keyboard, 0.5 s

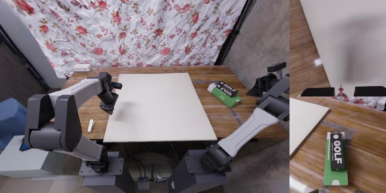R 611 481 483, -33 62 71, 91 0 42, 67. L -208 556 401, 5 96 27, 96 3 -28, 4. Camera 634, -1 72 69, 100 2 0

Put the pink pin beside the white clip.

L> a128 f9 s24 e5 x4
